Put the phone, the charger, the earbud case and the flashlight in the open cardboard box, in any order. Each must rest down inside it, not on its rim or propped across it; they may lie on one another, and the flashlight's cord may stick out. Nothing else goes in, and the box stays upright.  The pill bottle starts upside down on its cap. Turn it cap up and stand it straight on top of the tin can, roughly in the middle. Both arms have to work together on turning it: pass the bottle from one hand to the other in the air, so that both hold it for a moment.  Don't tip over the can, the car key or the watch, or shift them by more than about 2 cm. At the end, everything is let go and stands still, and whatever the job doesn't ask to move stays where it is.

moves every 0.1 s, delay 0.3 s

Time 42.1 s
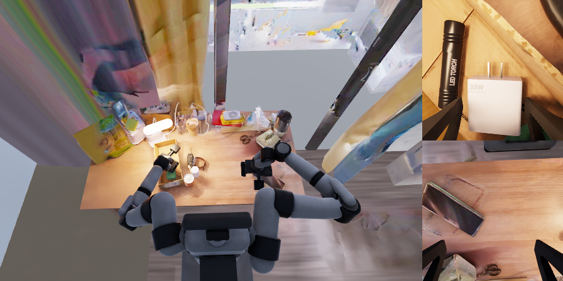C559 R545782366500600497400500502089e606716310 L436831407509593536583513446062e414759314

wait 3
R501503504499502500500 L499495499499503501500
R502507507497505500500 L499490499498507503500
R502508508497506500500 L495485500497509503500
R500506506497505500500e496497507 L493482502498509503500
R500504505497504500500e496492507 L490482502498509504500
R503500511500504500500 L492485501498509503500
R502499512500504500500 L491485501499508502500
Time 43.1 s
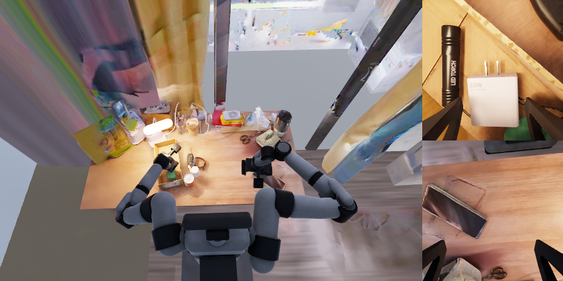C559 R546784368501600495400501507089e605720311 L437829407509594533579513440062e412756316

R501504507498505499500 L488486500499508502500
R501504506498505499500e497496506 L488487499498508501500
R500504505498504500500e496492506 L489487500498508501500
R502500509500504500500 L489488500499507502500
R502500510500504499500 L488490499499507501500
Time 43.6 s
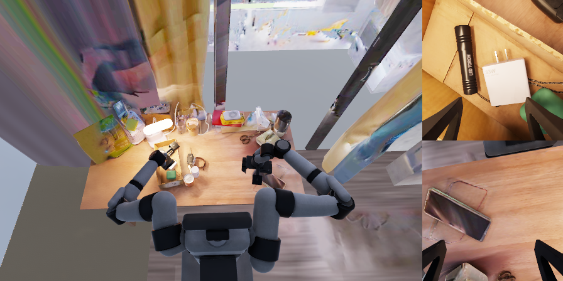C559 R547787371501599490401503515089e604719314 L432822407510595528567514427062e407745317

R501504506498505499500 L486491497498508500500
R501505506497505499500 L485491497499508501500
R501504505497505500500e495495508 L483491497499507501500
R500503505497505500500e495491508 L486493496498506500500
R501500509499505499500 L486493496499506500500
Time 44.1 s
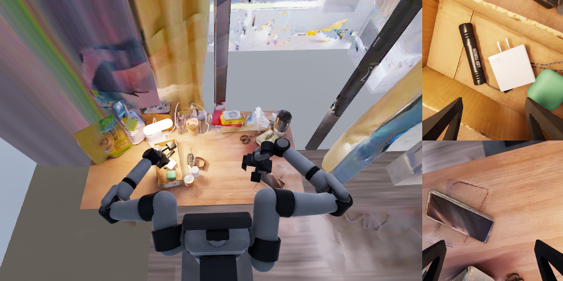C559 R548789374502599487402504522089e602718316 L428816407513596525556514418062e403738317

R500499511499505499500 L484492495500506500500
R500502507497506499500 L483492494500506500500
R501503506497506499500e495494508 L485492493499506499500
R501502505498505499500e495490508 L489493494499505498500
R501499508498505499500 L489494492500504498500
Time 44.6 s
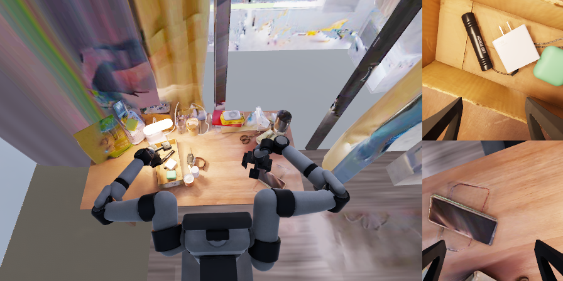C559 R549790377502598482405507530089e600718319 L422813406516596524546514412062e399732314

R500498510498506499500 L488495491500505498500
R500501507497507499500 L486494491500505499500
R501501506497507499500e494492508 L487493491500504498500
R501500505498505498500e494489508 L489495492500503498500
R500497508499505498500 L489496492500503498500
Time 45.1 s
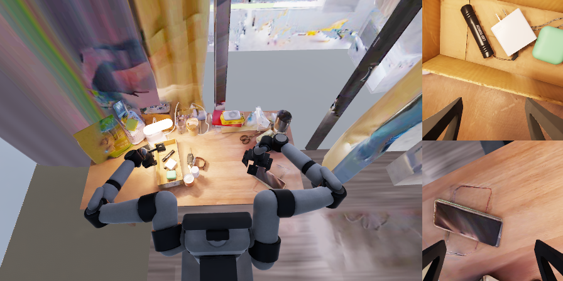C559 R550792379502597478408511537089e598717322 L417809404520595524538515409062e397726311

R499496509498506499500 L490495491501504498500
R501499506497507498500 L485494490501504498500
R502500506497508497500e493491508 L484493490501503498500
R500498505498505498500e492487508 L488496494
R500497507499505498500 L489496494501502499500
